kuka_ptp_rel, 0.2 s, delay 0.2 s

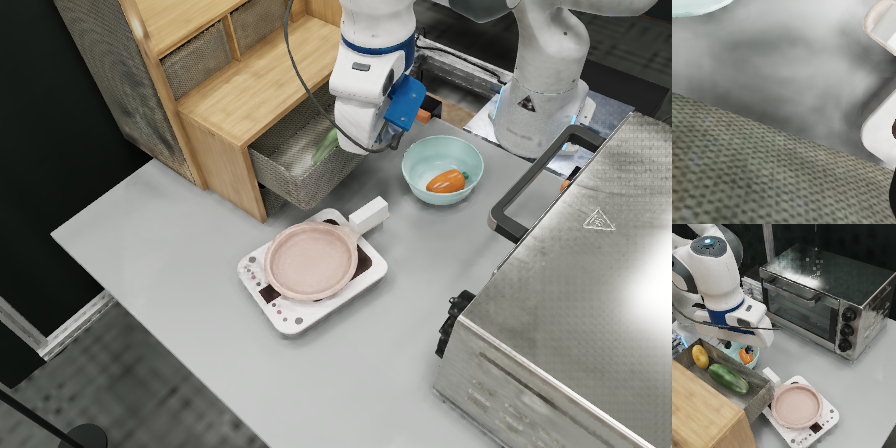R joints 12 -26 -25 -155 -14 130 -65, 366 -82 173, -1 0 -100, 95 31 -1, 49. Camera 828 285 715, -42 -44 -79, -64 76 -8

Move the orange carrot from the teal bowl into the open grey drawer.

PTP_REL {A1 2.12, A2 -6.62, A3 0.93, A4 -6.72, A5 -2.17, A6 -0.65, A7 -6.19}
GRIP(48.3)
